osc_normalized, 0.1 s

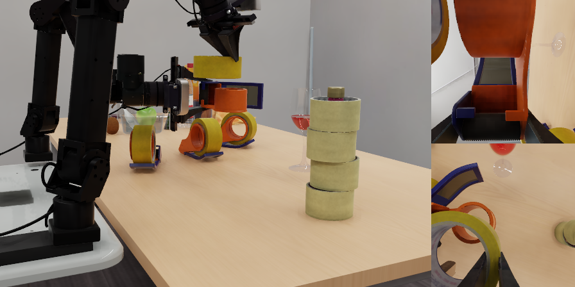R 356 -124 281, 45 16 -88, 33 -94 -1, 12. L 359 22 191, 98 -20 -3, -2 2 -100, 60. Camera -103 -1048 288, 41 89 -18, 91 -42 0

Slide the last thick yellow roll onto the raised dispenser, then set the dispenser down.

[0.041, 0.010, -0.024, 0.028, -0.070, -0.011, 1.00, 0.000, 0.000, 0.000, 0.000, 0.000, 0.000, 0.57]
